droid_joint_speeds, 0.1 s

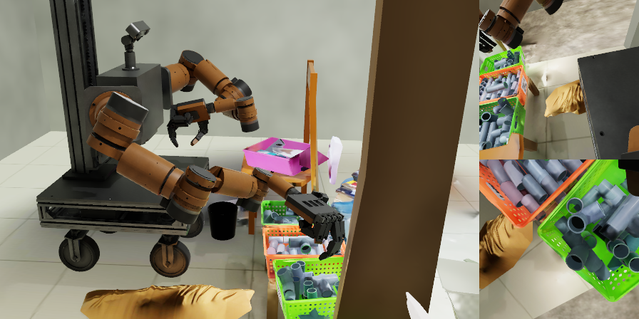R joints 150 -65 10 50 -2 -87 -81, 686 -523 205, -6 3 -100, -20 98 5, 55, tips -94 -73 150, -107 -130 156, -83 -148 151, -37 -90 42, -19 -109 35. L joints -152 -99 -51 45 -114 -116 -45, 131 21 360, 10 -50 -86, -82 -53 21, 59, tips -95 72 150, -110 134 156, -83 148 152, -36 90 43, -18 109 35. Camera 568 -1835 973, -10 93 -34, 99 11 0

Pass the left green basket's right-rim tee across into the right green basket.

done
